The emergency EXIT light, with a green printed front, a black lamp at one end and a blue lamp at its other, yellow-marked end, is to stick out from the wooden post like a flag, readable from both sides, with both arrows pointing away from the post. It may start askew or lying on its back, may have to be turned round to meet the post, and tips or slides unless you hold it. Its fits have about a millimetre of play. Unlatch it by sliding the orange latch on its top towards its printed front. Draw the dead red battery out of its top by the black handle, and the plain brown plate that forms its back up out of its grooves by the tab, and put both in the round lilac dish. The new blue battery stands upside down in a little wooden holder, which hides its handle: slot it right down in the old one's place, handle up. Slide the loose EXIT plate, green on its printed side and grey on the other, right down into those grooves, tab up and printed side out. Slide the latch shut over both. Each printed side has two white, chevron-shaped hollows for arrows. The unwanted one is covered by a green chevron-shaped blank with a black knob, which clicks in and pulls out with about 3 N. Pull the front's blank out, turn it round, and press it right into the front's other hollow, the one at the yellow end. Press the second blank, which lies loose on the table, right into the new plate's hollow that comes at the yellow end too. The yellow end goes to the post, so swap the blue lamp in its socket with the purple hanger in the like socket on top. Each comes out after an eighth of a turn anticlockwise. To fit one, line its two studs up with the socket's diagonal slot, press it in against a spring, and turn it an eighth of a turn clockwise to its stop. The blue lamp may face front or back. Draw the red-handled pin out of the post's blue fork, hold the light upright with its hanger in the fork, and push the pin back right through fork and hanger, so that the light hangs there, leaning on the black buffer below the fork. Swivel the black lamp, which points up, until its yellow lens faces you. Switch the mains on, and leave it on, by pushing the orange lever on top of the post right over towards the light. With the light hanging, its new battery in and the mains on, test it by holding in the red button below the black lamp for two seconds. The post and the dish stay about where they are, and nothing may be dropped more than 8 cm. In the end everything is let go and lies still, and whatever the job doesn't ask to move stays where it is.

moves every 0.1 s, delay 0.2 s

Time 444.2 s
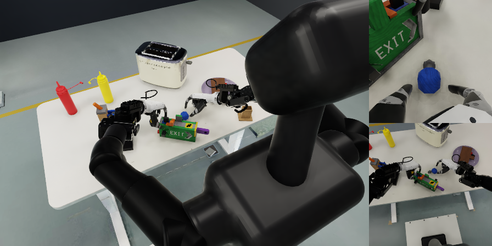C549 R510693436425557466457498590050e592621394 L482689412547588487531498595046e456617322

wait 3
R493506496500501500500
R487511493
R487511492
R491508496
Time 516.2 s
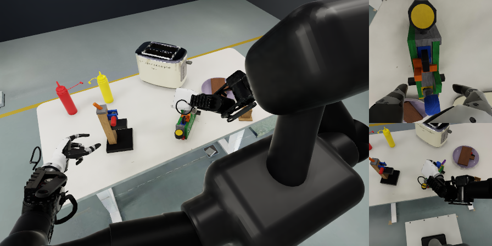C549 R503672412504595531405494530062e571587382 L428653367570512571429522567071e444596261

R500504500
R499499500
hold
hold
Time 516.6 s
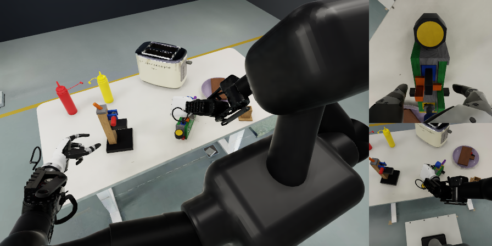C549 R503676412509595529404501529062e568591381 L428653367570512571429522567071e444596261

hold
R500507504500499501500
R500515507
R503517506
R502514503
R501508501
R501503500e503505504
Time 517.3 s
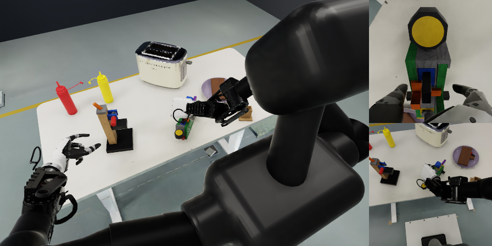C549 R503680415508595529404500528062e567593382 L428653367570512571429522567071e444596261

Re503503503
hold
hold
hold
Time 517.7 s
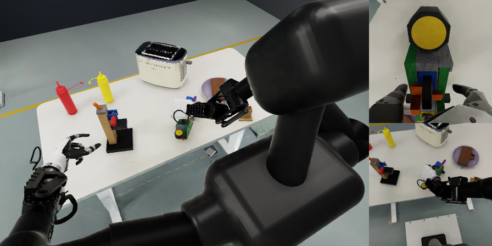C549 R503682415508595529404500528062e568595383 L428653367570512571429522567071e444596261

R500500500499500500460
R500500500499500500460
R499500500500500500460
R499500500500500500460
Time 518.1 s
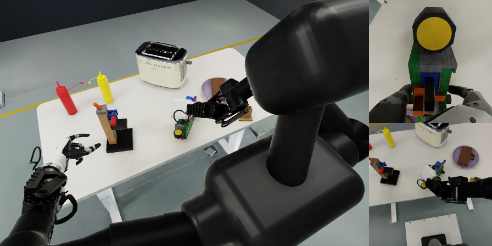C549 R504682415509595528404500528045e568595383 L428653367570512571429522567071e444596261

R499500500500500500460
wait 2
L507490506499504508500
L514480511498509515500
R499493499 L519470518499513519500
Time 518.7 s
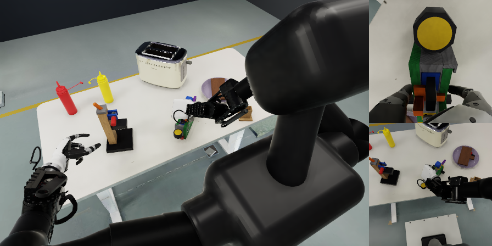C549 R503682415509595529404500528045e568595383 L429653367571516568430520568071e444596261

R499486498500499500490 L521469520498515521500
R495487494501489501490e511492503 L524471524498516522500
R492494489501481501490e513496506 L524475525498517523500
R491500484499477500490 L524481527498518522500
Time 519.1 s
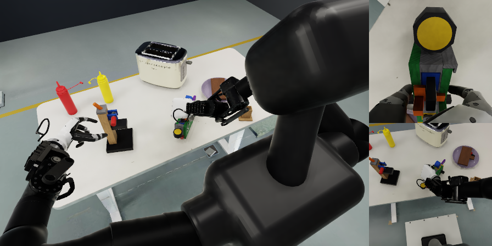C549 R503679414508595529403500524045e569593383 L437644373575538554440505580071e445594263

R490500484500474500490 L523485528497518522500
R490499486501474500490 L524494529497519522500
R489498487501474500490 L524498530498520521500
R487498488500473500490 L523509530497520520500
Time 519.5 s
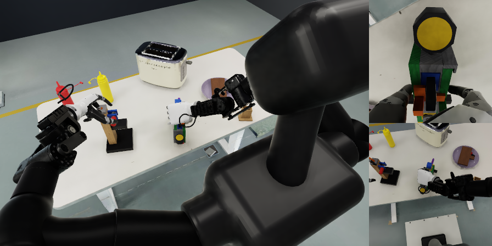C549 R498679406496596529401500487045e573592385 L447639383570564532464493593071e444589273

R487499489500473500490 L523515532497520520500
R488499490501475501490 L524527532498521519500
R487500490500475501490 L523535532499521519500e509513548
R489501492500480500490e500521506 L522546530498520518500e510521548
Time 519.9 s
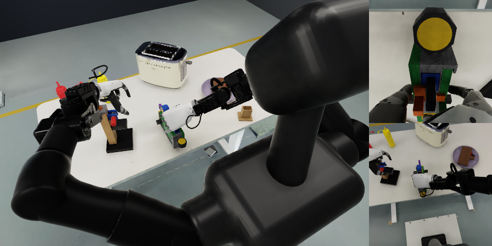C549 R492678400484595525417500444045e573595386 L458645397550586508502490599071e448587294

R490502495501486500490e502522506 L524551530499520515500
R494506498499493501490 L521555526500519514500
R498511501 L518557523500517513500
R500508499 L515552519500513510500
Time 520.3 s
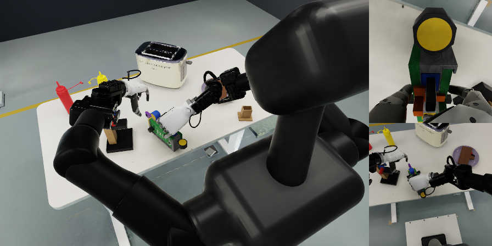C549 R488680397479595521432501427045e572602388 L467666409527596496533494594071e453596313

R500502499e508510505 L513547515501511508500
Re508509505 L506526507501506504500
L501510501
L498500501
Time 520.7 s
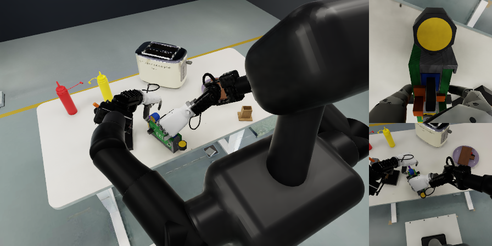C549 R488682397478595521432501427045e573605389 L472683415515599493548499587071e459606324

hold
hold
hold
hold
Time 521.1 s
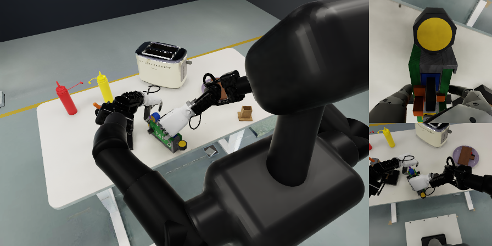C549 R488682397478595521432500427045e574606389 L471683415515599494548498588071e460607325

hold
R499500500500500500529
R500500500500500500529
R500500500500500500517
R500501500500500500506
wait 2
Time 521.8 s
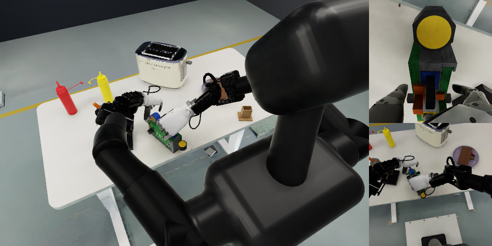C549 R488681397478595521432500427061e574606389 L472683415515599494548498588071e460607325

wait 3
R502495499
R503490498
R503489498
R501492499
R501493499e508501503
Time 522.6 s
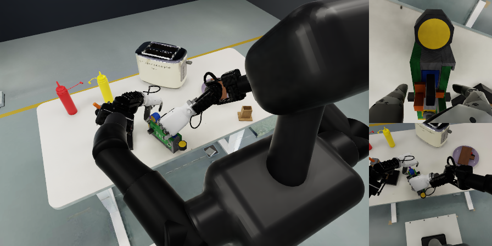C549 R489680396478595521432500427061e575605389 L472683415515599494548498588071e460607325

R502493499e509501504
R502493498
R502493498
R502492498
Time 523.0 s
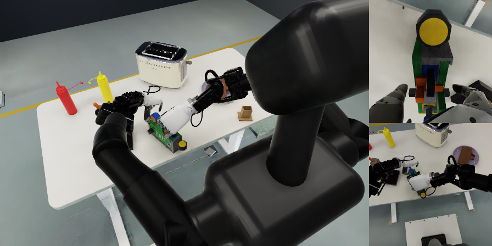C549 R489677396478595521432500427062e577604390 L472683415515599494548498588071e460607325

R501495499
R500498499
hold
hold
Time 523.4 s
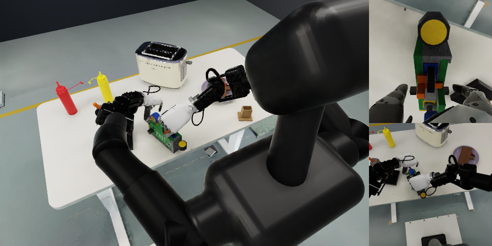C549 R490675395478595521432500427062e578602390 L472683415515599494548498588071e460608325

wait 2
L499508498
L498516497500501501500
L498518497
L499514498
L500507499
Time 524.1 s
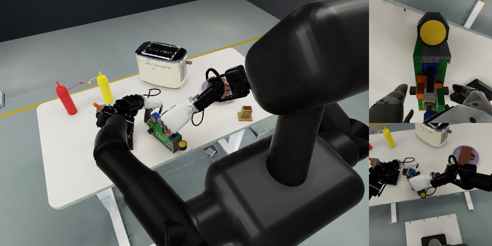C549 R490675395478595521432500427062e578602390 L471688415514599494549498587071e460610325

L500502500
hold
hold
hold
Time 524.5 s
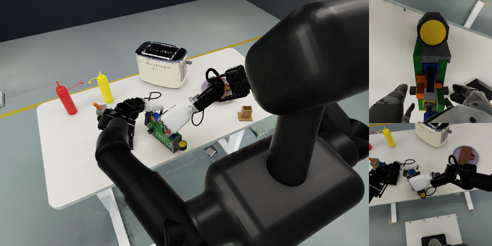C549 R490675395478595521432500427062e579602390 L472690414514599493549499587071e460611326

hold
R507497496492504504513 L499500500500500500460
R515494492483507508513 L499500500500500500460
R519493493479509509507 L500500500500500500460
R518492493477510510500 L500500500500500500460
R514489495476512510500e536524507 L500500500500500499460
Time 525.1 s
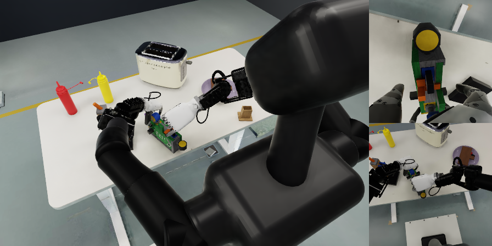C549 R494672393470595503427480435071e587605393 L471690414514599494549499587048e460611326

R512488497475513509500e535526504 L500500500500500499460
R509486500475513508500 L500493500
R507486502476513507500 L500486500500499500490
R502484505476514505500 L498487501500490500490
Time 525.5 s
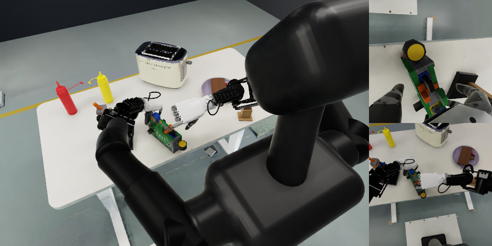C549 R499668392457588480423453458071e598612394 L471690414515599493549499587048e460611325

R499484508476515504500e518518498 L495492503501482500490
R496484511477515503500e515518498 L498496500501478500490
R495486513476516502500 L499496500501475500490
R493487516477517500500 L501495499501474500490
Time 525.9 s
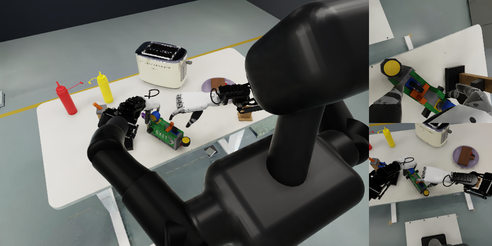C549 R499660395443571459422437500071e606617394 L469688414515599496527499596048e458606323

R492489518477517498500 L501495499501474500490e499500499
R491493520478517496500 L503496499501476499490e502504503
R491496521480518494500 L505498498501476498490
R493502521482519492500 L506500499500482500490
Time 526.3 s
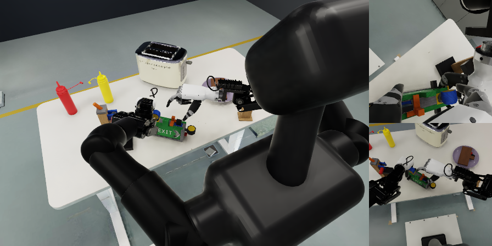C549 R496656402434559454425445537071e607619394 L467687414515599502492499600048e458604323

R495506520483519491500 L506501500501487500490
R501516517484519489500 L503506501501493499490
R505523515486519488500 L502511502
R513533510489520486500 L500507501e508496506
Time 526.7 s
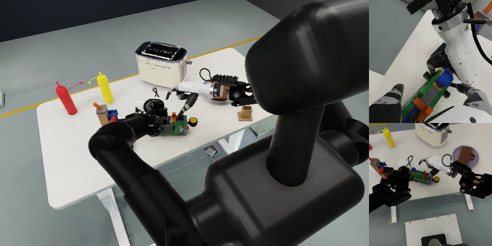C549 R495658411428555459436469570071e604618394 L468688413514599506468499595048e461605326

R518539505491520485500e488494501 L500502501e509490505
R522540499493517487500e489492501
R522535497497514489500
R513520496498507494500
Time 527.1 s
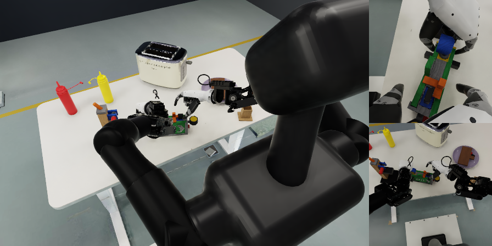C549 R503674414429565472459495591071e600618394 L468690413515599507467498594048e463605327

R503507496
hold
hold
Re493487500
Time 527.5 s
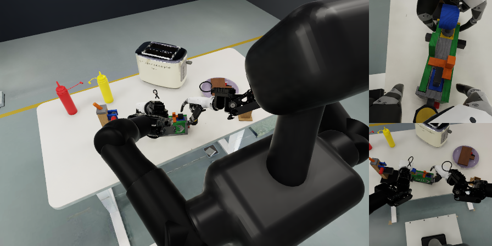C549 R506679413431568476465498594071e598616394 L468690413515599507467498594048e463605328

Re486473500
R499498502e482468498
R499498502e479467496
R499495504e476466493
R499493507503501501500e478469492
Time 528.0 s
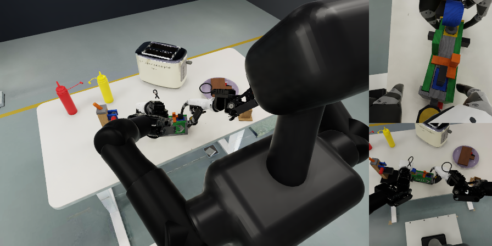C549 R506681411432568473464501593071e594608394 L468690413515599507467498594048e463605328

R501495509503501500500
R502496508
R502497506
R501498504
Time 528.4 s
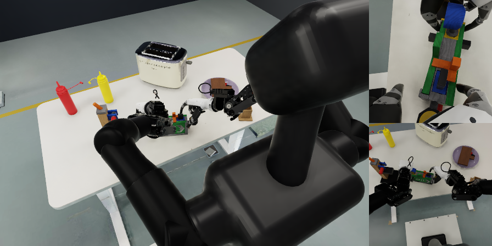C549 R505679412432569474464499593071e589602393 L468690413515599507467498594047e463605328

R502500502
R501500502
hold
hold
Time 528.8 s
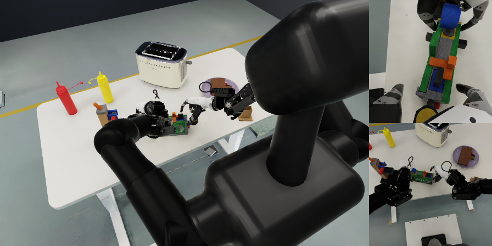C549 R505679413432569475464498593071e588600392 L468690413515599507467498594047e463605328

hold
hold
hold
L500500500500500500536
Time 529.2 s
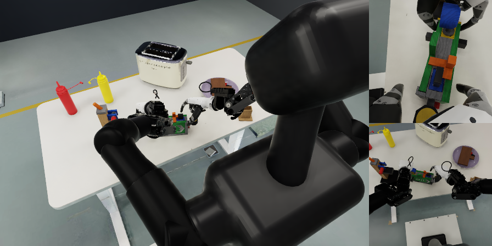C549 R506679413432569475465498594071e588600392 L468690413515599507467498594047e463605328

L500500500500500500536
L500500500500500500523
L500500500500500500506
L500500500
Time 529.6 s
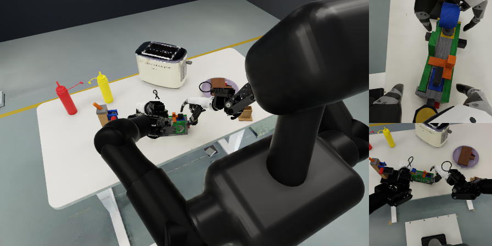C549 R506679413432569475465498594071e588600392 L468690413515599507467499594070e463604328

L500499500
L500499500
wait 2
L499488500
L497476500
L492470501498496498500
L490472500495493495500
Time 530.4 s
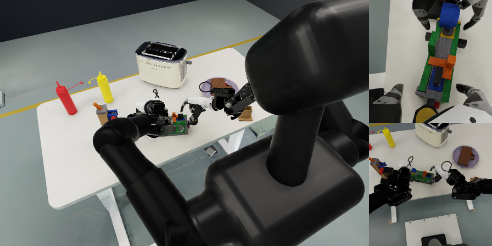C549 R506679413432569475465498594071e588600392 L468687413515599506467499595070e463603327

L484467497494487492500e506475496
L480462492492481490500e509472496
L478459488493478491500
L480461483495476490500
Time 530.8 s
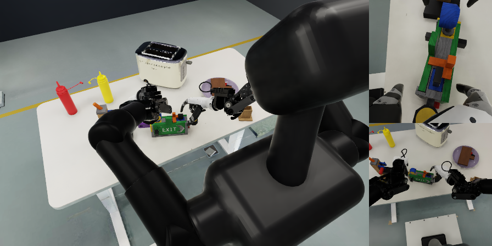C549 R506679413432569475465498594071e588600392 L463674409527596498451515586070e465592324

L483467479498475490500
L480468478501474493500
L481473476503474494500
L483477475505475494500
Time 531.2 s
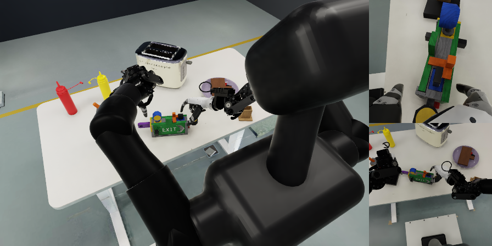C549 R506679413432569475465498594071e588600392 L458661400543590507427530561070e470580321

L485483475506475493500
L485486476507475492500e513479483
L486490478508476492500
L487492481510476491500
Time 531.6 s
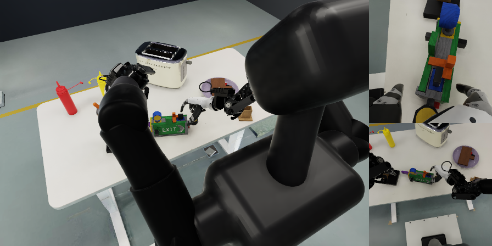C549 R506679413432569475465498594071e588600392 L453655391547584529414536536070e476570315

L489497483511476490500
L489500485512477490500e498492484
L489503488512478489500e498494487
L487504489512478489500
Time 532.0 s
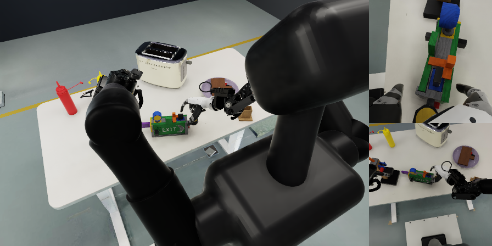C549 R506679413432569475465498594071e588600392 L448652385542568561412547508070e474565306

L488507493514479488500
L489510495514479488500
L489514497513480487500
L489516500514481486500
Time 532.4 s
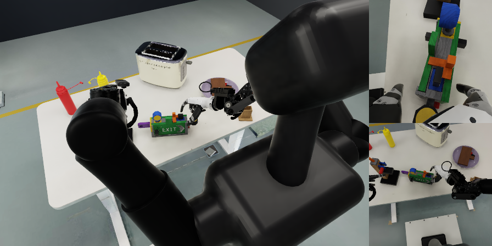C549 R506679413432569475465498594071e588600392 L443653383530549582420560494070e469565301

L489517503515482486500
L489519504514482486500
L489519506513484486500e482519501
L490519507512486487500e485520503
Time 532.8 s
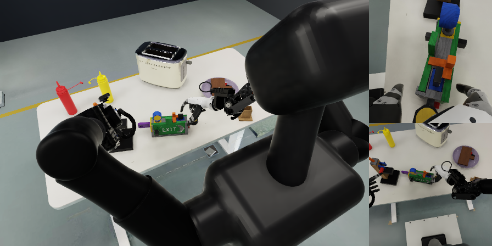C549 R506679413432569475465498594072e588600392 L438658385513524596436576489070e460571297

L493511504506492494500
L498506500
L499500500
hold
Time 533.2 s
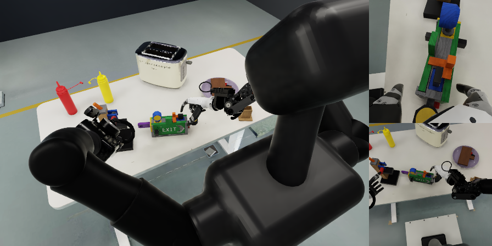C549 R506679413432569475465498594072e588600392 L435662388500510599449586491070e454577298

hold
R498503503500498501500 L499501499500500500464
R495506506500495501500 L500501500500500500464
R494510504 L500501500500500500487
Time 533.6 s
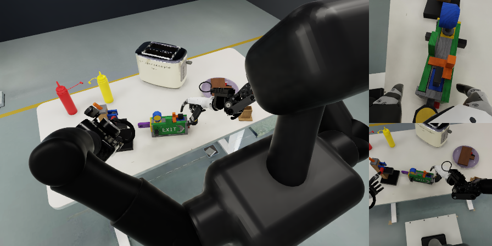C549 R505679414431568475463498593072e587601392 L435662388499510599449585491056e454577298

R493511501
R493510497 L500501508
R494508498 L501502516
R496504499 L502503516
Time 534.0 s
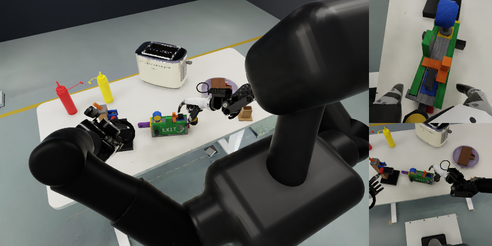C549 R502683415432568473461498592072e586604392 L434663389499510599449585491038e455578299

R499501499 L501503513
Re504505502 L500502507
Re504505502 L500501502
hold
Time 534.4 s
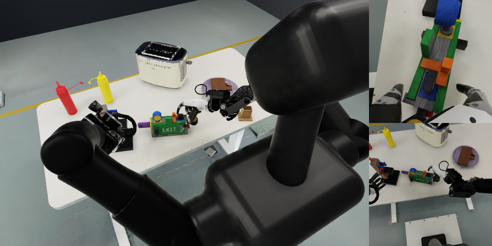C549 R501683415432568473460497592072e585605392 L435663394499510599449585491038e456579303

hold
hold
R500500499500500500460 L501500500500500499463
R500500499500500500460 L501500500500500499463
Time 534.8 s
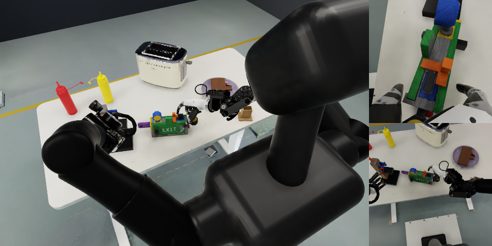C549 R502684415432568473461498592072e586606393 L435663394499510599449585491038e456579304

R500500500500501500460 L499500500500500500489
R500500500500501500460 L499500500500500500489
R500500500500500500460 L500500500500500500489
R499500500500500500460
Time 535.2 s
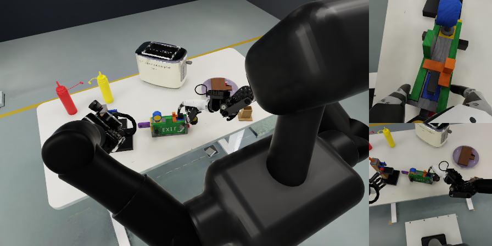C549 R502684415432568473461498592053e586606393 L435663394500510599449586491017e456579303

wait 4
L501500494
L502500487
R500494500 L502500484
R500489500 L502500485
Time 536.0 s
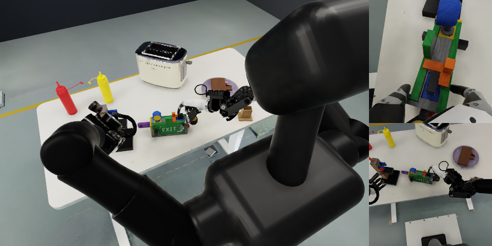C549 R501684415432568473461498592053e586605393 L435664392500510599449586491017e455579302

R500483501 L502499485
R499480501 L502499485
R499486502 L501499491
R498493502 L501499498
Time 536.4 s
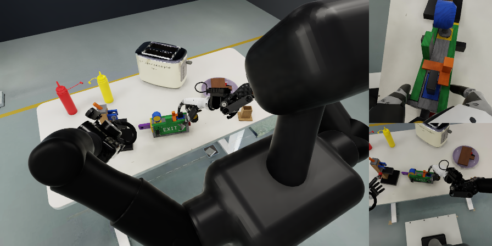C549 R502679414433569472461499592053e586603393 L436664386500510599449586491017e454577298

R499496501 L501498501
R499496501 L501498501
R498496501 L500498501
R498496501 L500498501
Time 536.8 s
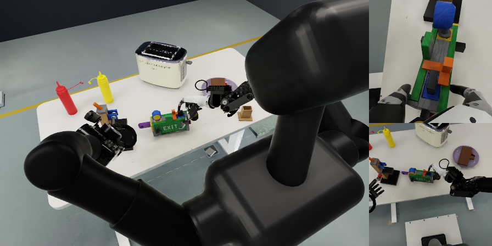C549 R502678414433569472461499592053e587602392 L436664385499511599449586490017e454577296

R499497501 L500498501
R499498501
hold
hold
hold
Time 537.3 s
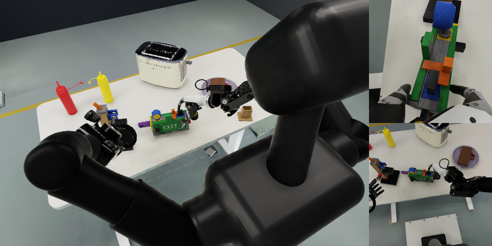C549 R502678415432568473461498592053e587601392 L436664385499510599449586491017e454577296

hold
R499492501
R498483501500501499490
R494472501500503499490
R490465501500504499490
R487463494500503501490
R485466488500502503490
